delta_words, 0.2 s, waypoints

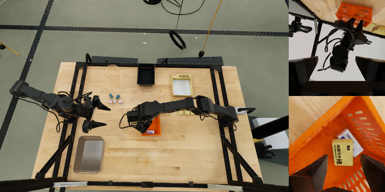R 38 966 280, 8 98 19, 59 -20 78, 41. L -182 808 242, 96 21 -17, 12 25 96, 80. Camera 1009, 0 92 40, 100 0 0

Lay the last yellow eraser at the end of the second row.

R down 12 away 2 tipaway 0 close 1 L up 1 ccw 1 tipleft 1
